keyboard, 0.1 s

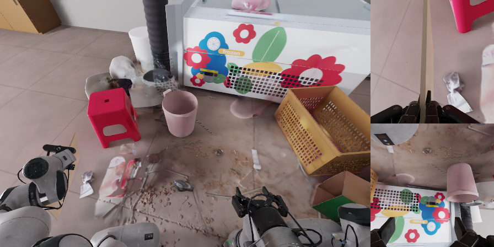R 223 578 185, 0 53 85, -100 1 -1, 89. L -650 800 374, -41 81 41, 91 41 8, 6. Camera 1117, 0 77 64, 100 0 0

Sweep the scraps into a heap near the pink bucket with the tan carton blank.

L> r1 x6
